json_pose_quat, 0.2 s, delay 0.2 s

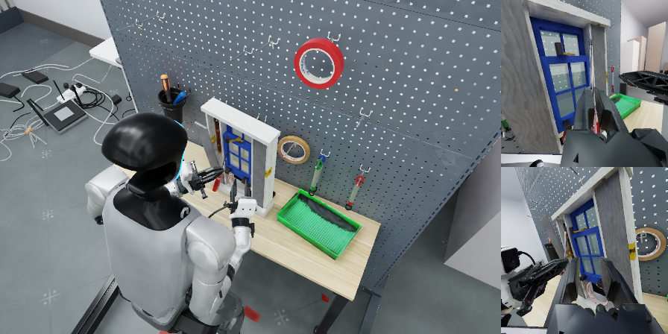R 262 -40 237, 81 50 31, 57 -78 -24, 27. L 275 42 229, 73 -63 27, -63 -77 -10, 5. Camera -223 -360 1014, 55 32 -77, 51 -86 0
{"right": {"position": [0.262, -0.040, 0.237], "rotation": [0.316, -0.582, -0.089, -0.744], "gripper": 0.027}, "left": {"position": [0.275, 0.042, 0.229], "rotation": [0.238, 0.556, -0.240, 0.759], "gripper": 0.005}}

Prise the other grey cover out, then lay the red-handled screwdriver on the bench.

{"right": {"position": [0.245, -0.017, 0.239], "rotation": [0.353, -0.557, -0.099, -0.745], "gripper": 0.028}, "left": {"position": [0.272, 0.034, 0.231], "rotation": [0.254, 0.550, -0.238, 0.759], "gripper": 0.000}}
